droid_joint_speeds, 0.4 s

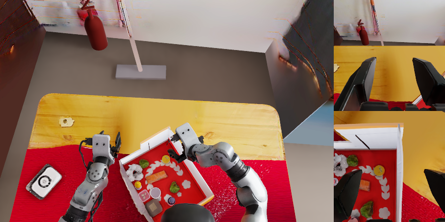R joints -83 -28 36 17 95 69 -32, 357 19 145, 44 42 -79, 57 -81 -12, 82. L joints -17 73 5 -19 -81 29 21, 364 251 199, 94 -5 -33, -5 -100 0, 48. Camera 40 56 1070, 43 2 -90, 5 -100 1

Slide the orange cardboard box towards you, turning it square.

[-0.19, -0.03, 0.26, 0.13, 0.23, -0.01, -0.23, 0.00, 0.00, 0.00, 0.00, 0.00, 0.00, 0.00, 0.00, 0.41]
